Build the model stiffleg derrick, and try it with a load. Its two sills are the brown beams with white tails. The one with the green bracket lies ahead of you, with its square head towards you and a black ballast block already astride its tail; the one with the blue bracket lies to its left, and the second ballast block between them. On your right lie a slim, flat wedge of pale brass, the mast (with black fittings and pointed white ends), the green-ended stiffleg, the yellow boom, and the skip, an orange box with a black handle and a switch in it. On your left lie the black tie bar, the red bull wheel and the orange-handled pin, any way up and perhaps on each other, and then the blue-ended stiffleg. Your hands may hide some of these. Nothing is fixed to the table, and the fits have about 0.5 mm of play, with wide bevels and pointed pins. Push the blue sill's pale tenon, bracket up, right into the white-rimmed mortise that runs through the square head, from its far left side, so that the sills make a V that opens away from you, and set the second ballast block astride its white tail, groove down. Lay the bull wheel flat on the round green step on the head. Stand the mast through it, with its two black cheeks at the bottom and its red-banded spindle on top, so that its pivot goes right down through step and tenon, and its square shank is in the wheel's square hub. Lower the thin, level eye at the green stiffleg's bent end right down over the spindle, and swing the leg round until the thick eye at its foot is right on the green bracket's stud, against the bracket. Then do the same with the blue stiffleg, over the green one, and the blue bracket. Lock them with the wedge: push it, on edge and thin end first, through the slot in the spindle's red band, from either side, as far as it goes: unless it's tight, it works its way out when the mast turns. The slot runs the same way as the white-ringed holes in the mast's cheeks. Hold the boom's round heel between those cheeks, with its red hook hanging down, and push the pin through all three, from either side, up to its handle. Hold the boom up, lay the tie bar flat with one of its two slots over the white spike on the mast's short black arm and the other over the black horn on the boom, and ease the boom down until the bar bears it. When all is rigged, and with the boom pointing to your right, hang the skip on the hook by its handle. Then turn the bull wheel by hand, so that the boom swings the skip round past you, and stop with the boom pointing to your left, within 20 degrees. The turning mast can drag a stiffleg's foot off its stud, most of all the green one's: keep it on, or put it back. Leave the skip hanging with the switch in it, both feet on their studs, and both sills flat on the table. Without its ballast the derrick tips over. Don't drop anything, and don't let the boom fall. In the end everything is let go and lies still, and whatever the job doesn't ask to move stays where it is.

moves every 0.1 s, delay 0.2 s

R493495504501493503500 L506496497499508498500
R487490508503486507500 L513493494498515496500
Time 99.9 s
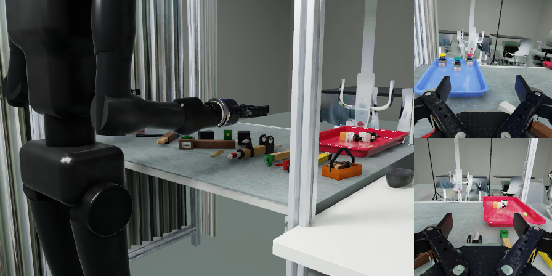C511 R540530550573503568568498427089e454524464 L433527648581495559442512581088e359516563

R484491508501485507495 L515491496498517497491
R484495508498485506495e522496476 L515493495498518498492e490482537
R482498509496484506494e526495476 L516495495498518501490e486475543
R481501509493484505500 L516499494498518504494
R481502510492485505495 L517500494499517506491
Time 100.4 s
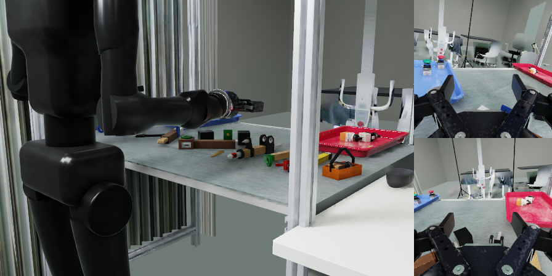C511 R531527556551512585585509448084e460523458 L441524643595493532470519594079e358509576

R482503510491485504500 L517504494500517509494e499456553
R482505510490487503500 L517506495501516511491e507456548
R482506511488488503500 L517509496502515514494
R482506511487488502500 L518509496503512515491
R483506511487489501500 L519511495503510516494
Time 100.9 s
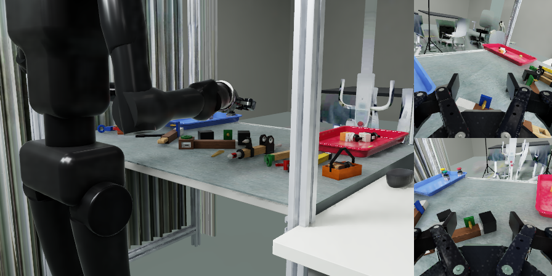C511 R520531561526533591595509470079e470521455 L450528639600509503496520598066e358492597

R483508511486490501494 L519515494503507516493
R482508511485491500494 L518518494505505516500
R483507511485492499494 L519520493505503516500e516491509
R483507511485493499500 L518522492505501517500e516492508
R484508511484494499500 L518523493506500517500
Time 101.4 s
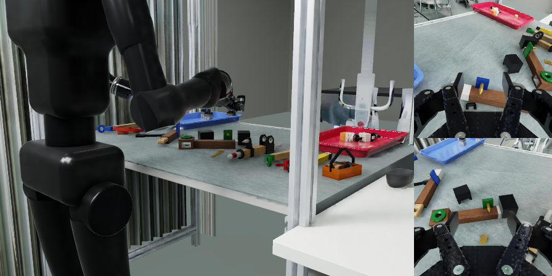C511 R511538566510559580599505485073e477520461 L458538636591540494501513599057e366485605

R483508512484494498500 L518524492506498515500
R481509513484496498500 L517527491506497515500
R478511514484497498500 L516528491507496515500
R474513517490497499500 L511516494504498508500
R473513518496498499500 L506503495
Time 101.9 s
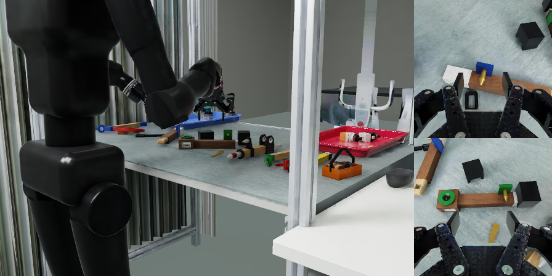C511 R501545571506581558600498492072e480520472 L465553634574567506493499600057e373485606

R473515515497499500500
R482509510
R486506508
R486506508e501499503
R484507508e503499503
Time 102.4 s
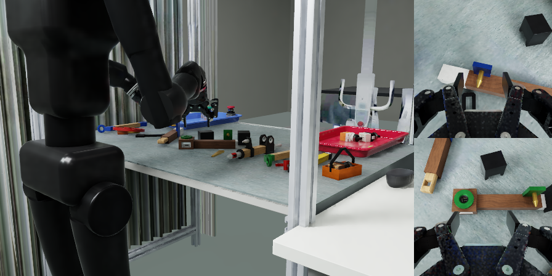C511 R491551577506584555600497494072e477520480 L467554632574567506493499600057e376486606

R490506506
R492504505
R493503505
R494503504
R494503504e506498501
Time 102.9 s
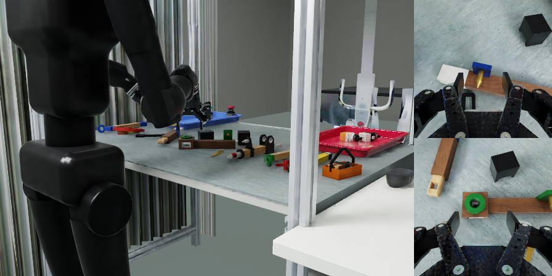C511 R485553580506584555600497494072e476520481 L467554632574567506493499600057e376486606

R493502504e507498501
R496502503
R497502502
R498501501
hold
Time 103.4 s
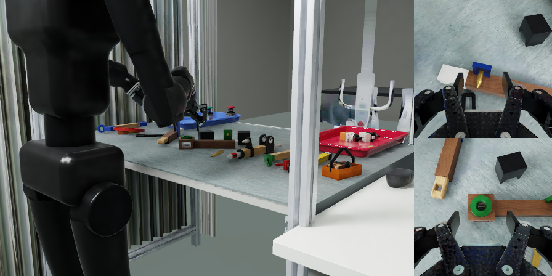C511 R483555582506584554600497494072e477520482 L467554632574567506493499600057e376486605

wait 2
R499506502 L505504498
R500510503 L509508496
R500510502 L510508495
R500508502 L508507497500499500500
R499505502e508497501 L504504498
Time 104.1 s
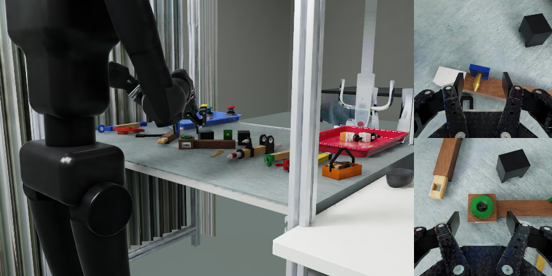C511 R483558583506584555600497494072e477520483 L470556631574567505494499600057e379488605

R499503503e509497502 L503503499
R503504502 L504505500
R502505503 L505505499
R501505503 L506504499
R500504504 L505504500
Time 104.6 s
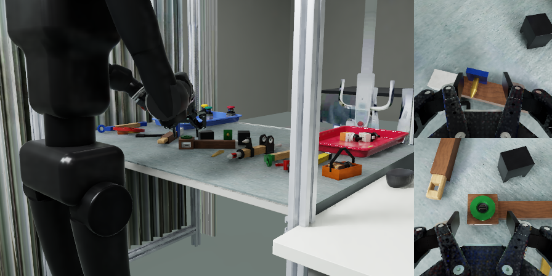C511 R483561584506584554600497494072e478519483 L472558631574567506493499600057e382489604

R500502502500500500460 L503502500500500500460
R499500501500500500460e506498501 L501501500500500500460
R499499501500500500460e506498500 L500500500500500500460
R501499500500499499460 L500500499500500500470
R501499500500499499460 L500500499500500500470
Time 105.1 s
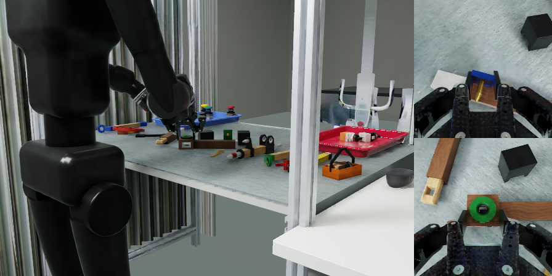C511 R482562585506584554600498494050e479519484 L473559631574567506493499600031e384490603

R501499500500499499460 L500500500500500500470
hold
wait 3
L507498509500495500490
L514496517500491500490
L521496514500490500490
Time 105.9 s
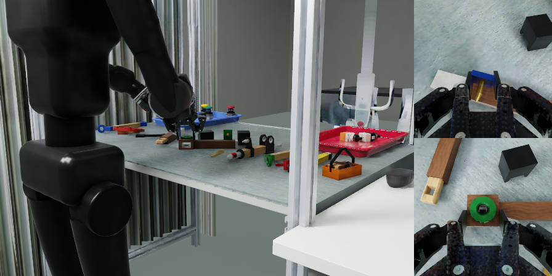C511 R482562585506584554600497495050e480518484 L474559632573567508490499599031e386490603

L524497507500490499490
L522497503499492498490
L514498501499495499490
L511499499
L511500497
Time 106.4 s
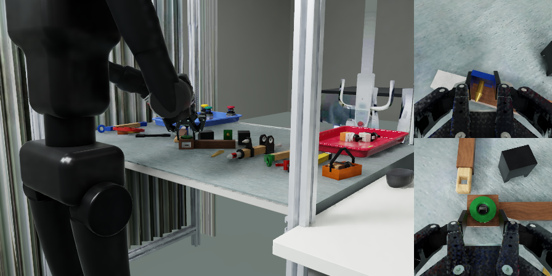C511 R482562585506584554600497495050e480518484 L483559637571568520475499597031e393491600

L511499497
L510499497
L509499496
L508499496
L508500497
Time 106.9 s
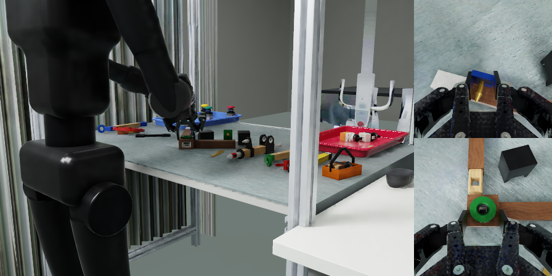C511 R482561585506584554600497495050e480518484 L487559635571567520474499597031e398491599

L506500498
L504500497
L502500498
hold
hold
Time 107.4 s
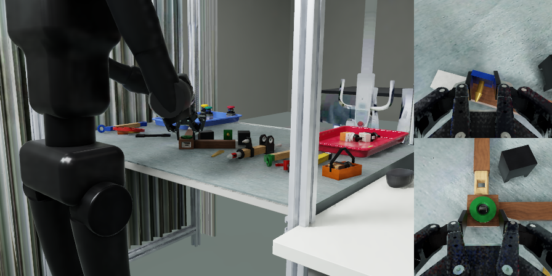C511 R482561585506584554600497495050e480518484 L489559635571567520474499597031e400491598

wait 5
L500500498
L499500497500499500490
L498500498
L498500499
L498500497
L498500495
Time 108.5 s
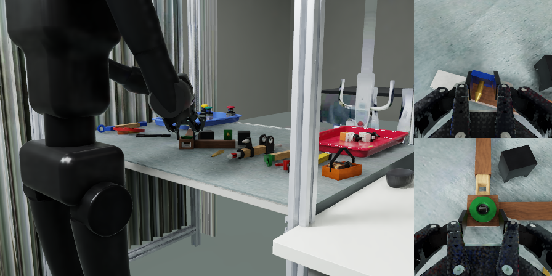C511 R482561585506584554600497495050e480518484 L489559633571567520474499597031e398492598

L498500493
L498500492
L495500491500497500514
L492500491500495500506
L494500488
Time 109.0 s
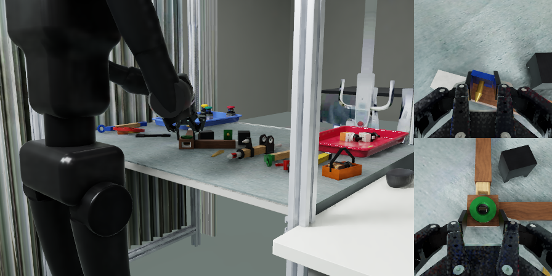C511 R482561585506584554600496495050e480518484 L489559628571567522472499596032e396493598

L496501486
L503501487500504501500
L508502489500508501500
L507500494500505500500
L505499492
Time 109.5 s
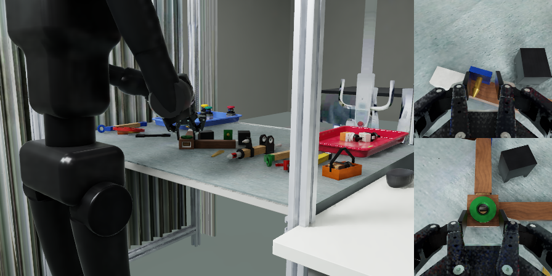C511 R483561585506584554600496494050e480518484 L489559623571568520474498597037e392495598

L503499491
L499500491499498500500
L495501491499496500500
L493502491498496500500
L495503492
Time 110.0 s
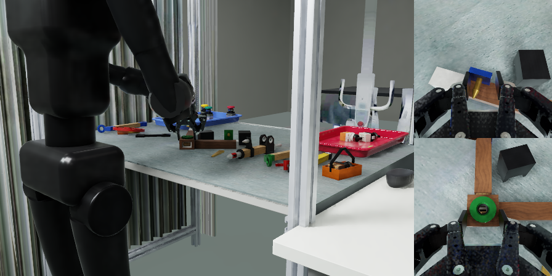C511 R483562584506584554600496494050e480518484 L488558622570567523471498596037e393495598

L500502497499502500500
L504502496499505500500
L505501496500505501500
L502501496500502501500
L500500496500499500500
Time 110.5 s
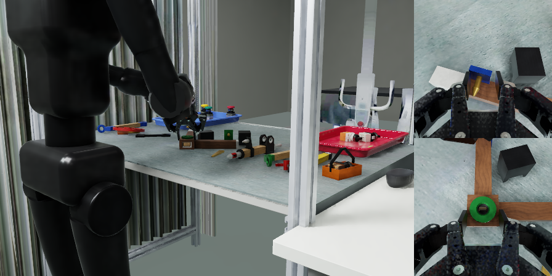C511 R483562584506584554600496494050e480518484 L488559621571567521473499596037e391495597

L500500496
L500501496
L500501496
L500501496
L500501496
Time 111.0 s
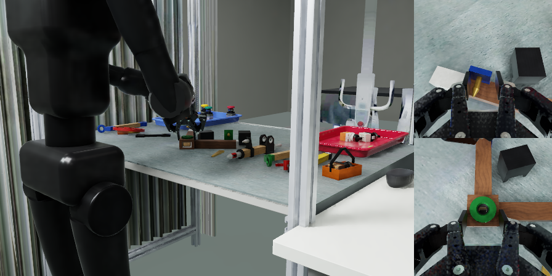C511 R483562584506584554600496494050e480518484 L488559621571567522472498596037e391495597

L500501496
L500501496
L500501496
L500501496
L500501496
L500501496
L500501496
L500501496
R499500500500499501490 L498501497499500500500
R499500500500497501490 L496501499499498500500
R500500500500496500490 L495501499499496500500
R501500500500495500490 L494500499499495500500
R501500500500496500490 L494500498499496500500
R502500500500497500490 L494500498499497500500
Re508497500 L496501498
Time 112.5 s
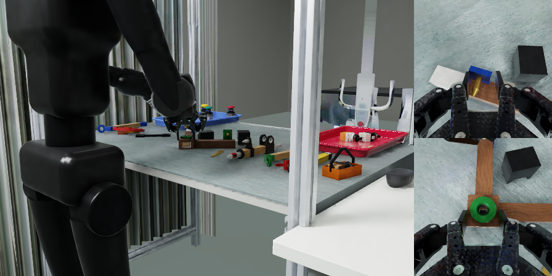C511 R482562585502584554600497501050e482518484 L486559621569567526466499594037e389496597

R502500500e506497500 L499501498
R502500500 L500501498
R502500500
R502500500
R502500500
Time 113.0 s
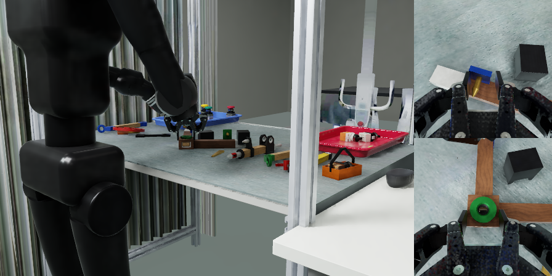C511 R482562585500584554600498503050e484517484 L485559621569567527465499594037e388496597

R502500500
R502500500
R502500500
R502500500
R502500500
R502500500
R502500500
R502500500500500499517 L500500501500500500515
R502500500500500499517 L500500503500500500515
R502500499500500500514 L493489502500499500509
R502503497 L485478500
R506490489499502499500 L490474495501500499500
R508477481499503499500 L498475490502501498500
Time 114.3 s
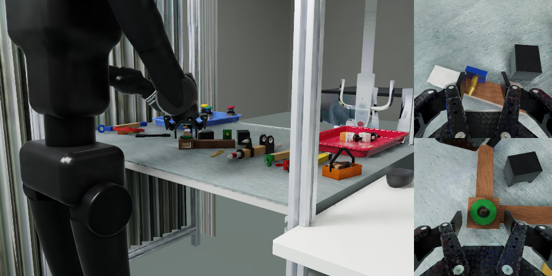C511 R482561585500583555600497504065e484517484 L483555619569568525465500594052e387496598

R520478487499506500500 L510484484502502496508
R531487493497510499500 L517494482502503496508
R534488497497512498500 L519499479502503496505
R533489497498512499494 L518508482502502496500
R535491494498512500494 L517517482502502497500
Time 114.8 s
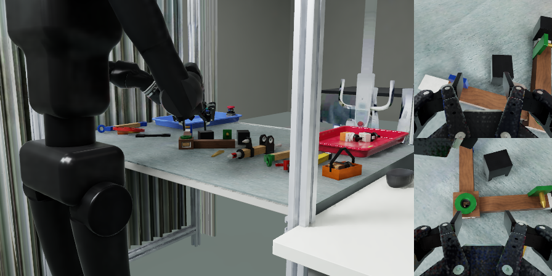C511 R493552580509586551599495490065e487516481 L489548609574563523470500596059e385496598

R532493494498511499500 L515519483501502497500
R532495492497512500495 L508510492e507509489
R534496489496514501500 L501503501
R529497491497511500500 L499500505
R527500490498511500500 L499500504
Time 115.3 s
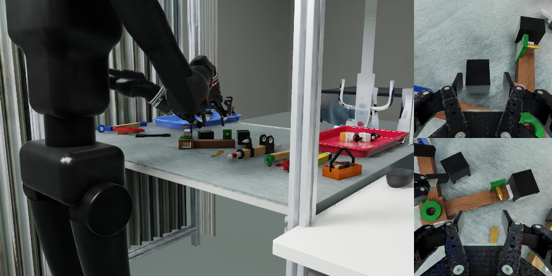C511 R510549576520588543594495468057e490514483 L495554602578559521474500596059e390501593

R531502485497514501500 L499500504
R525502488497511501500 L499500504
R524504487497511502494 L499500504
R527508482496514503494 L499500503
R521506486497510502500 L499500502
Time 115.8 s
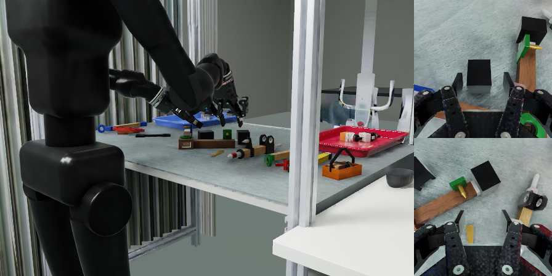C511 R524550570526590534586495449055e493513483 L495554603578559522473500596059e390501592

R518508486498509502500
R519511484498511503500
R517513483497511503500
R509508490498506502500
R506507492499505502500e506497497
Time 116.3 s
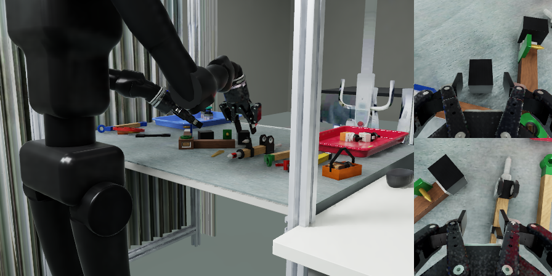C511 R534555562528593525575496433052e494512482 L494554603578559522473500596059e390501593

R507508491499505502500e506497496
R509507490498505501500
R506506493498504501500
R505505494499503501500
R504504495499503501500
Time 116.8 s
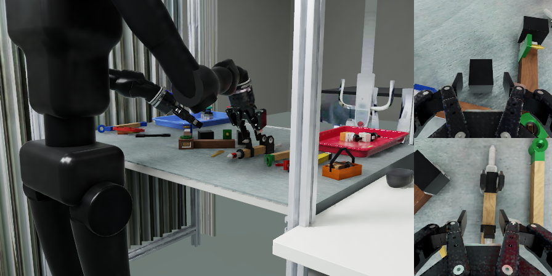C511 R537558558527594521569496428052e495511481 L494554603578559522473500596059e390501593

R504505495499503501500
R504505495499503501500
R504504495500503501500
R502502497
R500502498
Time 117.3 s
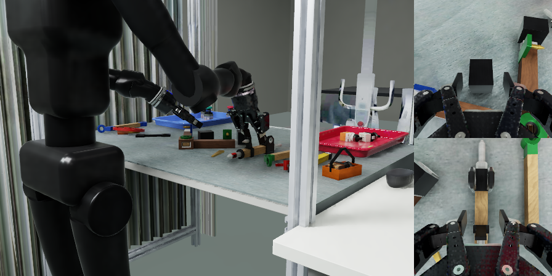C511 R540560556527595519565496424052e495511481 L494554603578559522473500596059e390501593

R500502499
R500502499
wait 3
L505510502
L509521503501501500500
L510522500
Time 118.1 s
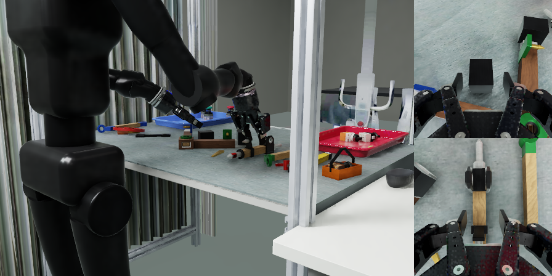C511 R540561556526595518565497424052e495511481 L495555604578559522473500596059e391501592

L509517499
L506508499500500501460
L503502498500500501460
L501500499500501500460
L501500499499501500460
